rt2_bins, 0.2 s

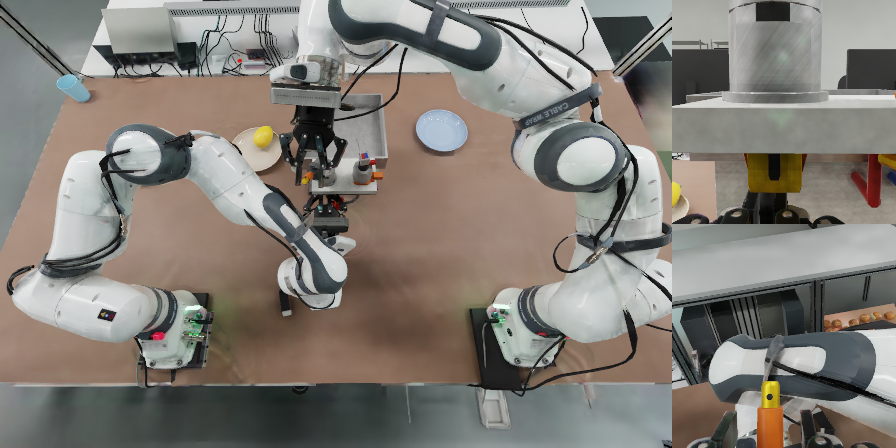R 237 79 417, -82 11 -56, 17 98 -6, 42. L 347 55 187, 100 2 2, 2 -100 0, 9. Camera -54 20 937, 35 1 -94, -1 -100 -1

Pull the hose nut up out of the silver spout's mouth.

0 128 128 128 128 128 128 127 128 128 128 128 128 128 254
